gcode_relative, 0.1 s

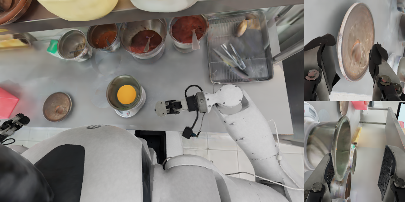R 193 -152 199, -19 97 -16, -3 15 99, 52. L 160 640 95, 81 -36 -47, 31 -42 85, 35. Camera 147 -201 696, 17 15 -97, 2 -99 -15

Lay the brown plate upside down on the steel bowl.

T1 G91 G1 X0.0 Y0.0 Z0.0 A0.0 B0.0 C0.0 S51.7
T2 G91 G1 X-2.0 Y-4.7 Z-6.2 A-1.1 B1.0 C-0.8 S34.1
